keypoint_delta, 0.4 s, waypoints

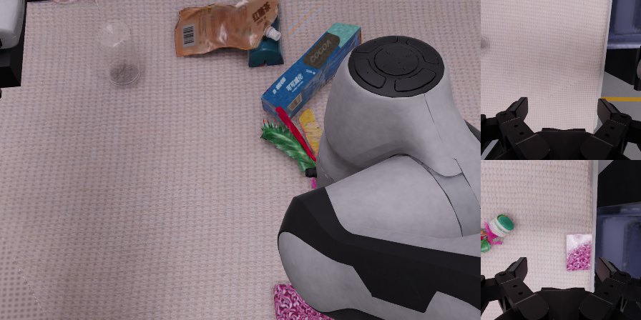R 119 676 267, 2 100 -2, 5 -2 -100, 85. L -247 493 303, -1 100 2, 11 2 -99, 85. Camera 815, 0 87 48, 100 0 0

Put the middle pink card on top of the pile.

R571477541496498505498502505
